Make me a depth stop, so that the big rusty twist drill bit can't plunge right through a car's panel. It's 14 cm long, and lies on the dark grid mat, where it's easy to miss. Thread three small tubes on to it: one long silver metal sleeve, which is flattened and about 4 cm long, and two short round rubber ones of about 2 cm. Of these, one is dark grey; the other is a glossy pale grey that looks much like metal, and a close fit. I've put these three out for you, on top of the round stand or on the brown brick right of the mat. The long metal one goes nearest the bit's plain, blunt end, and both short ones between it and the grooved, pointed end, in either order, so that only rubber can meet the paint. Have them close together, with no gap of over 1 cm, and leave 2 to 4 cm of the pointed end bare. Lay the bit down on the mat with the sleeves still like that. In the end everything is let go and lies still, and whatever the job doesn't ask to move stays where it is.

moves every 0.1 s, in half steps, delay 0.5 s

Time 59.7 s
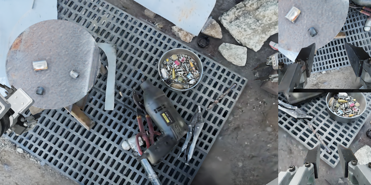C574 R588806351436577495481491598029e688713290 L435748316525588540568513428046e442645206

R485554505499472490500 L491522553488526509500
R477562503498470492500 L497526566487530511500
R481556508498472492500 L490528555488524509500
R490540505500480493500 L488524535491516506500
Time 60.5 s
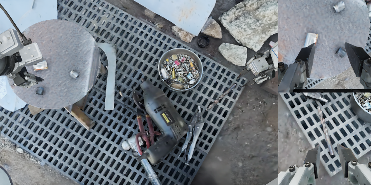C574 R583827351452584474447496584029e669727305 L435753337526595516538505408046e447644247

R496516502499494497500 L496514514496508502500
R497512501499496497500e491496515 L497512512498506503500
R497510501501496498500e494492517 L498510511499504502500
R499508502501494498500 L498508508497504501500
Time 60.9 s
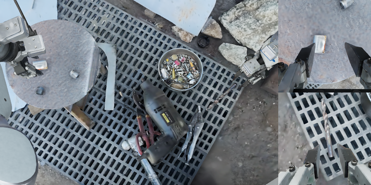C574 R581832352457585469439498579029e662730309 L434756342524597510530502405046e451649258

R500508500 L499508509
R497508501499496497500 L500508512499504502500
R498508499 L500506504
R497502501 L501504503
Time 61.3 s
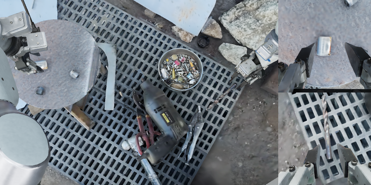C574 R580835352460586467436499577029e658731312 L434759344522597507525501403046e454652263

hold
hold
hold
hold
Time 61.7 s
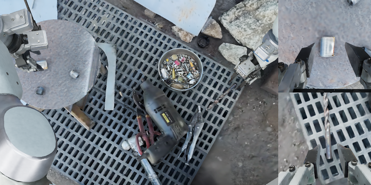C574 R580836352462586466434500575029e657730313 L434760346522597505523500403046e455655266

R502510501 L497514501500504500500
R502520501 L496522500
R500522500 L496526500500504500500
R498512499 L495514501
R500510500 L496512502500502500500
R500510500 L496510502
R500510500500498500500 L497514501500502500500
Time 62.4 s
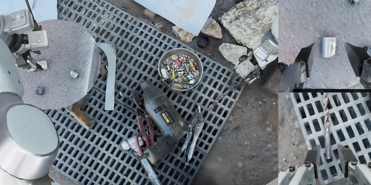C574 R580838352462586466433500575029e656731314 L434762346522597505521500402046e456656267

R499510502 L497512501
R497510501 L497512501500504500500
R498510499 L499510502
R498508499 L497508501
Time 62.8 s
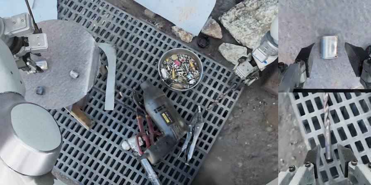C574 R580840352462586466433500575029e654732314 L433765346522597504519500402046e456659268

Re503494507 L498504499e506498509
Re503494507 Le506496509
L495500497
hold
